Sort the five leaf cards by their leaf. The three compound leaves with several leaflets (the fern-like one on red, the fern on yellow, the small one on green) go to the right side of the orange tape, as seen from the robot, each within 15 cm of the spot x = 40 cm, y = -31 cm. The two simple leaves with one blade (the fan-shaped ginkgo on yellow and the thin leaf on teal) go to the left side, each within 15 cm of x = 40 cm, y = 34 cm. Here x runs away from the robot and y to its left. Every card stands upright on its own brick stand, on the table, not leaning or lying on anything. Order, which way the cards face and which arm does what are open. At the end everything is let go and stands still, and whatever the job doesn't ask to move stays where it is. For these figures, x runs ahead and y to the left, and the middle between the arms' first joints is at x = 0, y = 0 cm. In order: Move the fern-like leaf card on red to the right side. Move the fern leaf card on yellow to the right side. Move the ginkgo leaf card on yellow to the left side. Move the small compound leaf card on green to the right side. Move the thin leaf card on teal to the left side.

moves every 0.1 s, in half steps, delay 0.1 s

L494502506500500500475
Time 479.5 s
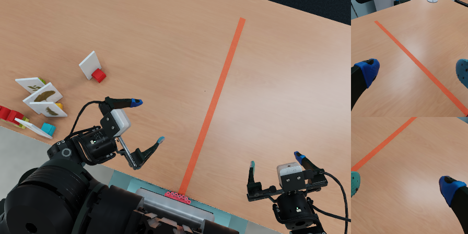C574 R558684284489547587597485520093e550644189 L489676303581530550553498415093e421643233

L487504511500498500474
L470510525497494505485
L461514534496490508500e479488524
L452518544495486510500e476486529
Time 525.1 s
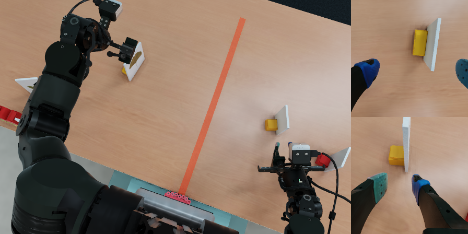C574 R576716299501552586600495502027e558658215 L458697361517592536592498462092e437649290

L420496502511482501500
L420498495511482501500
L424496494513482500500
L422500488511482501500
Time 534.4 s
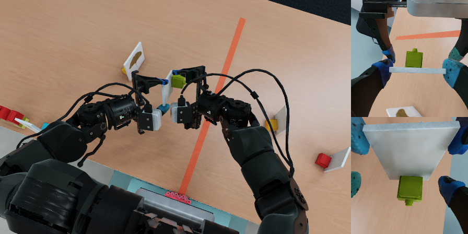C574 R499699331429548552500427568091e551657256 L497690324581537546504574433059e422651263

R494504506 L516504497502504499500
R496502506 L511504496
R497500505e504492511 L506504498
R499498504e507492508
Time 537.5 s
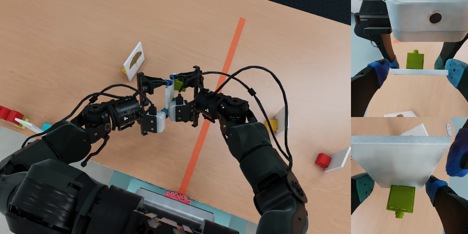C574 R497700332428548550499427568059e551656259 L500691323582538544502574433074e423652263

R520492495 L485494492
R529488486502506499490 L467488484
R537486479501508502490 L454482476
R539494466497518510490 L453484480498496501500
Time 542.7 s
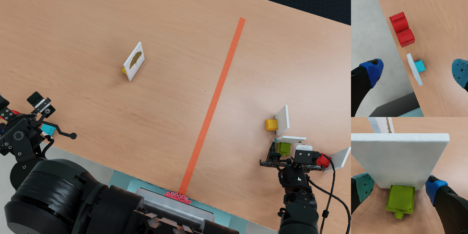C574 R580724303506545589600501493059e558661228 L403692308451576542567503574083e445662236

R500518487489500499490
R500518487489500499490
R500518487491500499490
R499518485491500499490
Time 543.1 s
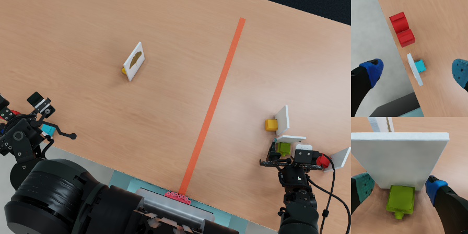C574 R580724303506545589600501493059e558661228 L403692308451576542567503574083e445662236

R499518485491500499490
R500518487492500501524 L500500500498500501494
R498518488492500501524 L502500499500500500494
R501510489494502500519 L502500499500500500488
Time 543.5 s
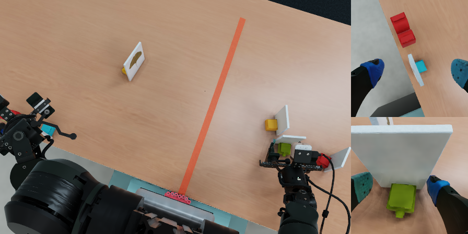C574 R580727301506549587600501493071e558661228 L403692308450576542567504574080e445662236

R505486509506502498500 L502502499499500498488
R505486509506500500500 L500502500500500500488
R506490506 L501500502500500500488
R506494504 L500510500500500500488e512506504
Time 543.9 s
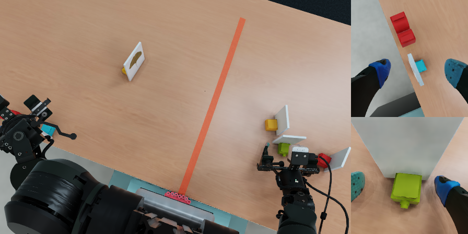C574 R579728300505550586600501494081e557661228 L403692308450576542567503574063e445662236

R506496504 L500520500500500500488e516506503
R503496501 L501540497499500498488
R501498497 L499552498498502501488
R499496492 L503548497497502499488
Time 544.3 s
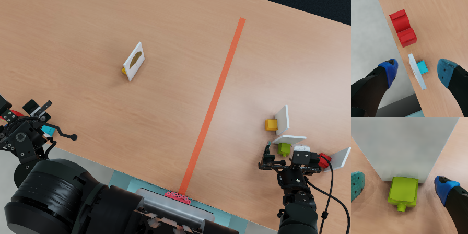C574 R580727301506549587600501493081e558661228 L402697308450575542567504574045e447663237

R498496488 L506534498499500496488
R496496482 L503516501499500498488
R495494480 L504508501500502500488e490496495
R495494480 L503502501500502500488e487494494
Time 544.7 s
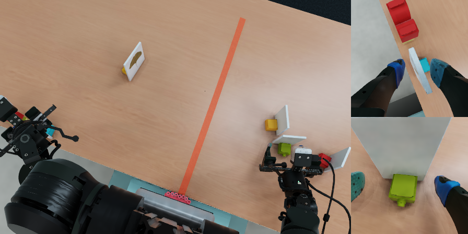C574 R580726299505549587600502493081e558660225 L403702308451576542568503574027e449663237

R496494482 L497500499498500501488
R497496484 L496498501501500502489
R497496484 L498500501500500500491
R497496486 L502500499500500500494
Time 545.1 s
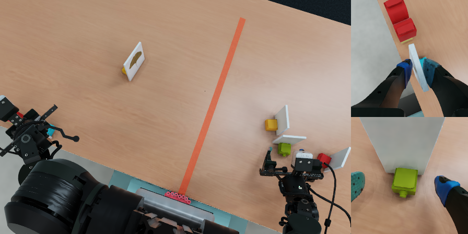C574 R579724296505549587600502493081e558660220 L403702308451576542568503573010e448663236

R497496486 L503498503500500500495
R498496488 L513492508
R498498488 L523488513
R498498488 L541478526502504499500
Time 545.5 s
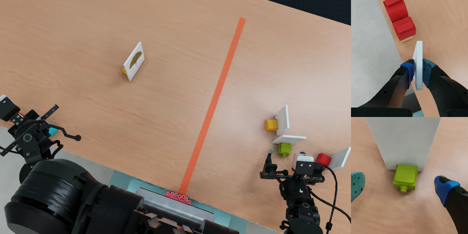C574 R579723294505549587600502493081e558659218 L404702308451577541568504573005e448663237

R498498488 L553472537502506499504
R496498489 L558472546504512499500
R497498491 L555472551504518501500
R497498491 L549476557503518501500
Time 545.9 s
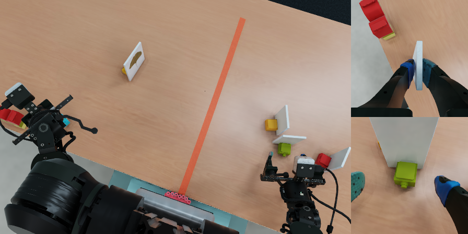C574 R579722292505549587600502493081e559658216 L414698315454577544572504569005e449664240

R499498490 L545482563502518499500e510514547
R499500490 L537488566502518499500e514514552
R499500490 L535498564502518499500
R497498492 L531502561500516500500
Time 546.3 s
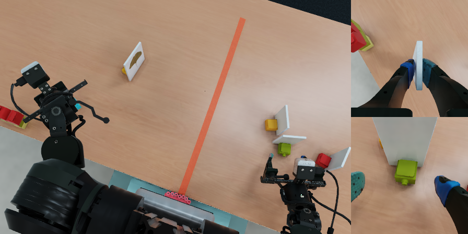C574 R579721291505549587600502493081e559658214 L423696327460577550580503560005e449666249

R497498492 L524498559500516500500
R497498492 L523496556502514499500
R499500492 L522498552502514499500
R500500494 L523500549500514500500
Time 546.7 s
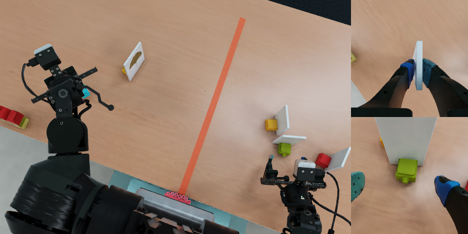C574 R579721290505549587600502493081e559657213 L428696338465577554586503551005e449666257

R498500494 L518498547501512502500
R498500494 L519496544503510501500
R498502494 L519496542502510499500
R498502494 L515498539500510500500
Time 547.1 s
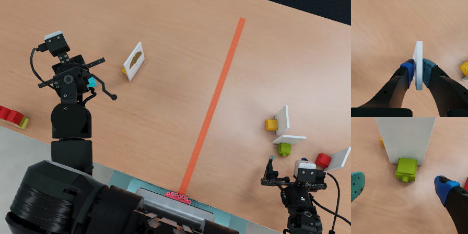C574 R579720290505549587600502493081e559657212 L432696346470577556590503544005e449666264

R499502496 L513498538501510502500
R499500496 L512504530502508499500
R499500496 L510512522502508499500
R499500496 L504518511
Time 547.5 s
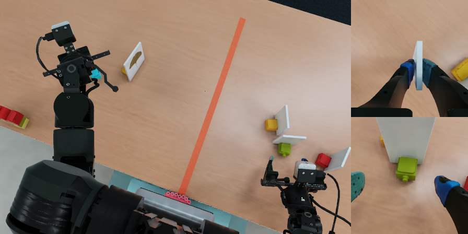C574 R579720289505549587600502493081e559657212 L435697353474577558592503538005e450665269

R499500496 L502518506
L501516504
R501500497 L503514503
R499500498 L503514503
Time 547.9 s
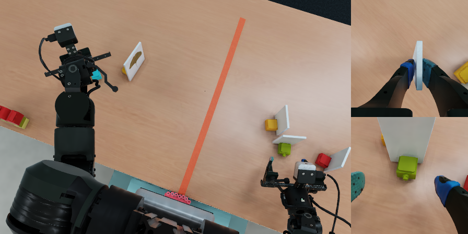C574 R579720289505549587600502493081e559656211 L434700353473576559593504537005e450665270

L505510503
R499500498 L506510500
R501498497 L507510502
R499498498 L504508501
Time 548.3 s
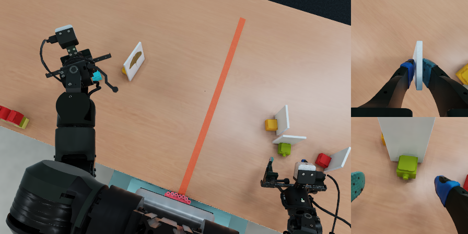C574 R579720288505549587600502493081e559656211 L434702354473576559593504537005e450665270

L504504501
L506504500
L506504500
L506504500
L506504500
L506504498
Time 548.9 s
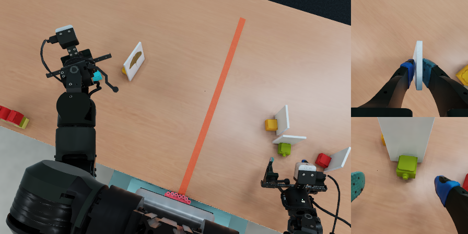C574 R579720288505549587600502493081e559656211 L434703354473576559593504537005e450665270

L504502499
L504502499
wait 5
L500500500500500500534
L499500498500500500534
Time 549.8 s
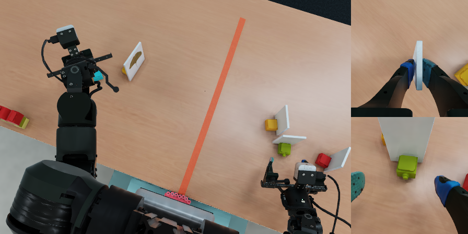C574 R579720288505549587600502493081e559656211 L435703354474576559593503537010e450665270

L496488501501500502523
L494478502501500502505
L493454504
L492436507
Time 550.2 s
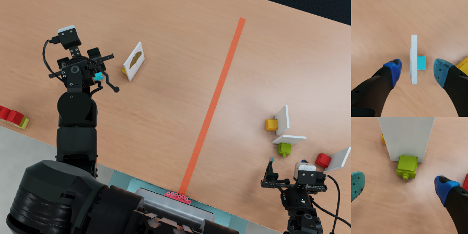C574 R579720288505549587600502493081e559656211 L437702353476578558593502536038e450665270

L491428510506498506500
L493430511506498504500
L494450508
L492466507506498504500
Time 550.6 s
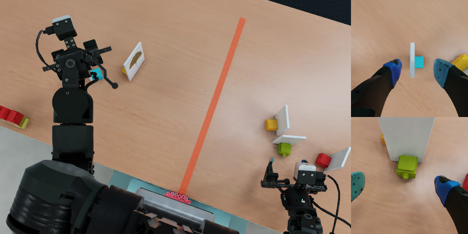C574 R579720288505549587600502493081e559656211 L437692353476578558593502536038e449664271

L493484504
L493488504
L493490504
L491490505
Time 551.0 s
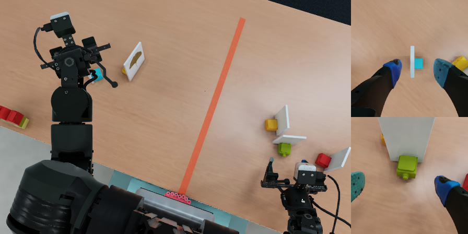C574 R579720288505549587600502493081e559656211 L437690353475578558593503536038e449664272

L493490504
L493490504
L495492504
L495494504
L498496501
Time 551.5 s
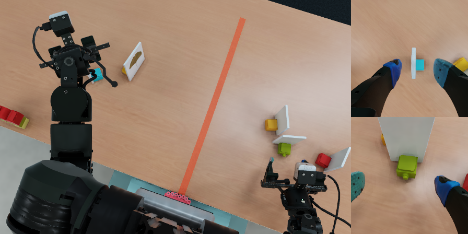C574 R579720288505549587600502493081e559656211 L436689354474577559593503537038e448664272

hold
hold
hold
hold
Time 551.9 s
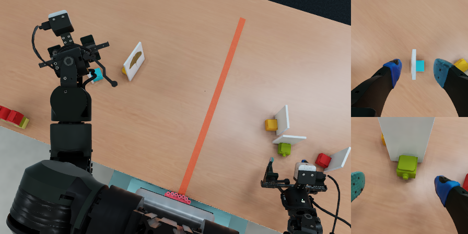C574 R579720288505549587600502493081e559656211 L436688354474576559593503537038e448664272

hold
hold
hold
hold
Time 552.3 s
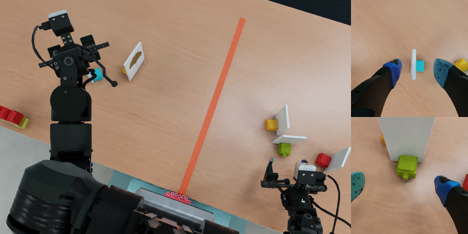C574 R579720288505549587600502493081e559656211 L436688354474576559593503537038e448664272

hold
hold
hold
hold
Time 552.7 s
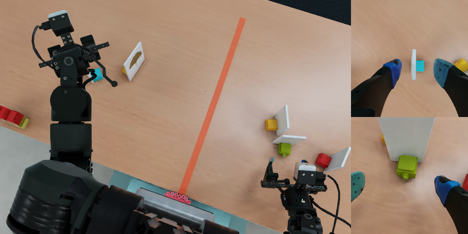C574 R579720288505549587600502493081e559656211 L436688354474576559593503537038e448664272

hold
hold
hold
hold
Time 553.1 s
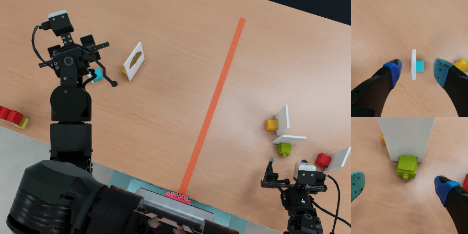C574 R579720288505549587600502493081e559656211 L436688354474576559593503537038e448664272

done
